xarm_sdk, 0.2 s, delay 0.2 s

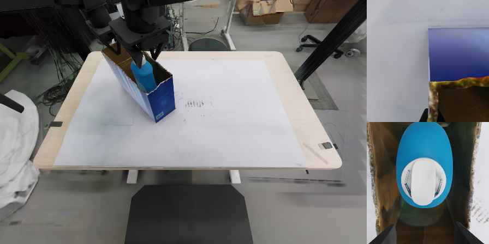R 530 119 208, 15 14 -98, 68 -74 -1, 44. L 674 253 137, 5 -7 -100, -75 -66 1, 3. Base. Camera 219 26 434, 50 0 -87, 0 -100 0
right.set_servo_cartesian([530.1, 118.5, 208.4, -179.6, -11.9, 42.6])
right.set_gripper_position(377)
left.set_servo_cartesian([674.3, 253.2, 137.3, 179.5, -4.5, -48.9])
left.set_gripper_position(29)
base.move(0.0, 0.0, 0.0)

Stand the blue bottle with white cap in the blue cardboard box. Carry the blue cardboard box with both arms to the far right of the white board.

right.set_servo_cartesian([534.2, 107.9, 209.4, -179.0, -11.1, 42.8])
right.set_gripper_position(300)
left.set_servo_cartesian([674.2, 253.4, 137.3, 179.5, -4.4, -48.8])
left.set_gripper_position(0)
